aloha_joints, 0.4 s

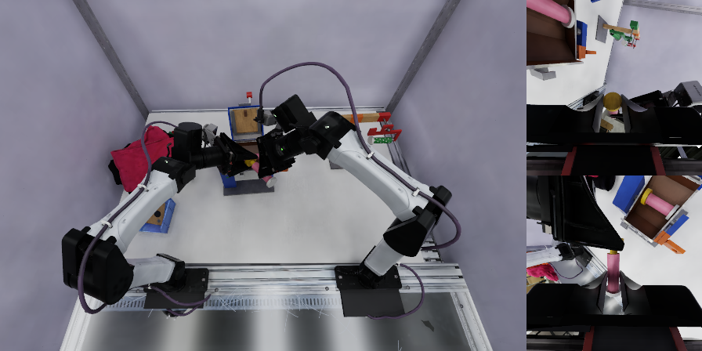R joints 44 97 105 -62 -17 17, 245 17 275, 20 61 -76, 58 -71 -41, 23. L joints -20 76 58 -15 37 -74, 294 56 265, 43 -81 -41, 26 -32 91, 34. Camera -114 14 860, 51 1 -86, -1 -100 -2
[-0.351, 1.321, 1.019, -0.255, 0.651, -1.290, 0.40, 0.768, 1.689, 1.828, -1.083, -0.302, 0.304, 0.27]

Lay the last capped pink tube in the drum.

[-0.412, 1.283, 0.982, -0.258, 0.700, -1.345, 0.00, 0.759, 1.702, 1.844, -0.955, -0.271, 0.302, 0.00]
